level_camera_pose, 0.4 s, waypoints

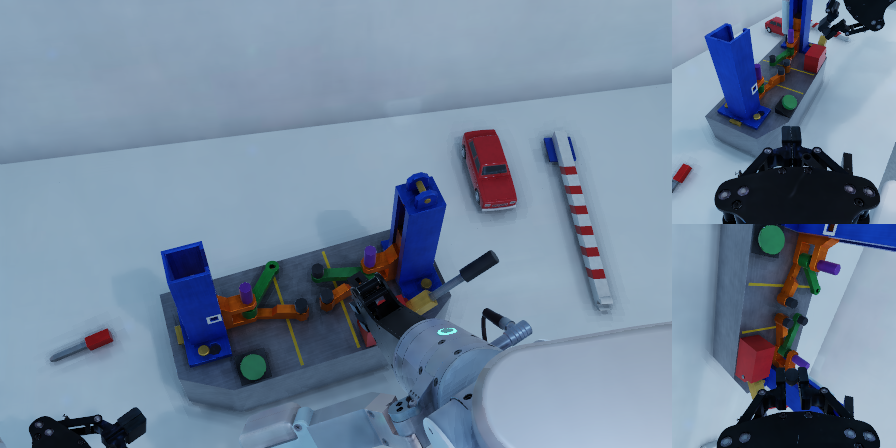R 28 571 279, -27 74 62, -46 -66 59, 11. L -162 574 183, 67 27 69, 71 -1 -70, 0. Camera 731, 0 84 55, 100 0 0
R507643320473574562454434559011 L459644296567527569571499430000

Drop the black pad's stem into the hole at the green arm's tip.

R498644324465567566498429570000 L459644296568527569571499430000
